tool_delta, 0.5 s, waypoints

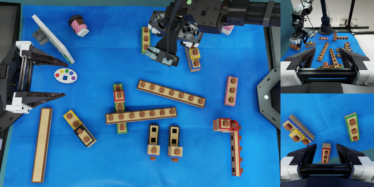R 112 693 345, 6 99 14, -92 0 39, 52. L -173 512 154, 100 5 -2, -2 0 -100, 63. Camera 770, 1 97 23, 100 -1 0

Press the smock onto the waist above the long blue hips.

R428500510502490508501 L500500500500500500500
